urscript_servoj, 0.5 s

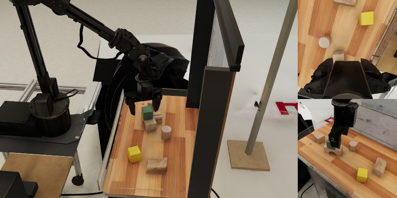R joints 6 -3 38 1 54 77, 243 31 97, -1 1 -100, -95 -32 0, 55. Camera 301 -599 613, -6 79 -61, 100 7 1
servoj([0.1069, -0.0576, 0.6695, 0.0161, 0.9508, 1.3389])
rq_move(3)

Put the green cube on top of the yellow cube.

servoj([0.2557, -0.0248, 0.6239, 0.0087, 0.9530, 1.4861])
rq_move(1)
